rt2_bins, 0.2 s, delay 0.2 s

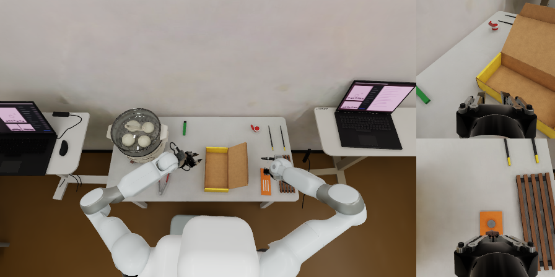R 477 -368 61, 20 0 -98, -4 -100 -1, 0. L 536 50 148, 43 -51 -75, -80 -60 -5, 36. Camera 58 -16 1413, 43 1 -90, 3 -100 0

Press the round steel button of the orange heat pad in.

0 128 128 128 128 128 128 255 147 135 134 125 126 147 151
